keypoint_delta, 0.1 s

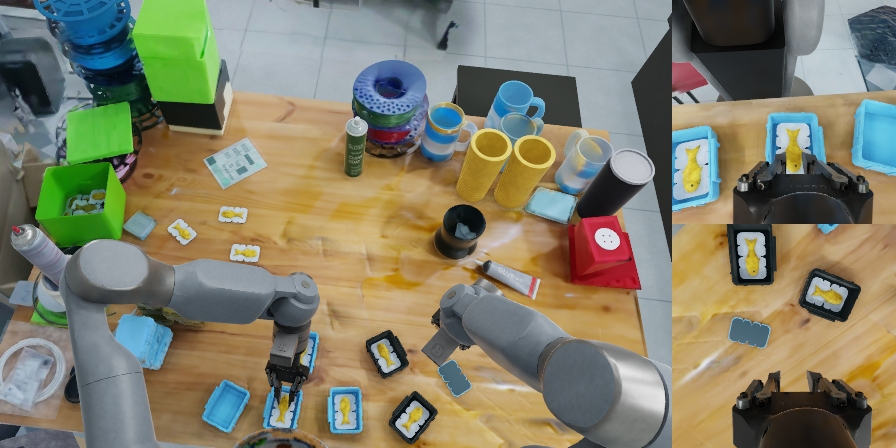R 260 1093 334, 9 98 19, -73 -7 68, 34. L -93 1205 210, -10 87 -49, -98 0 20, 21. Camera 1233, 2 88 48, 100 -2 0

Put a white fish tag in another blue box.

R500500500503501497496500503 L501506500520500495479500504
